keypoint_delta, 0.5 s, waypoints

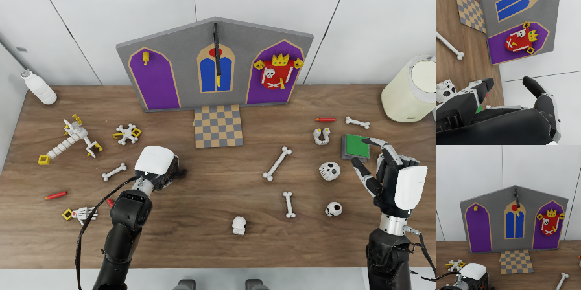R 324 614 259, -43 37 82, 15 -87 46, 43, tips -10 122 180, -7 187 174, -12 129 110, -34 125 105, -51 127 109. L -137 836 275, 25 97 -9, 44 -3 90, 6, tips 49 143 167, 45 170 161, 41 131 105, 62 128 97, 78 128 96. Camera 849, 0 91 41, 100 0 0

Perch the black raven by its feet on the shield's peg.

R489577577443485456456511472t500500500i500500500 L501467599535484478541484489t500500500
